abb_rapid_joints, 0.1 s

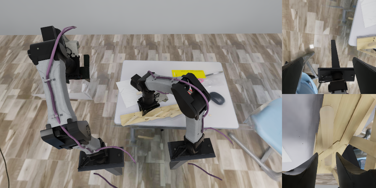R joints 39 107 70 -59 -3 109, 219 -2 44, -11 -3 -99, -94 -33 11, 31. L joints 11 85 109 -87 5 11, 274 275 317, 45 0 -89, -1 -100 -1, 87. Camera -165 26 863, 52 -3 -85, -9 -100 -3
T_ROB_R: MoveAbsJ [38.6,106.7,69.7,-59.0,-2.6,109.4], vmax, fine, tool0;
T_ROB_R: g_MoveTo 31.1;
T_ROB_L: MoveAbsJ [11.0,85.4,109.4,-87.3,4.8,10.8], vmax, fine, tool0;
T_ROB_L: g_MoveTo 86.8;

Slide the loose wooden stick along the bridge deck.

T_ROB_R: MoveAbsJ [29.6,99.1,67.2,-60.4,-0.1,100.6], vmax, fine, tool0;
T_ROB_R: g_MoveTo 31.8;
T_ROB_L: g_MoveTo 86.9;
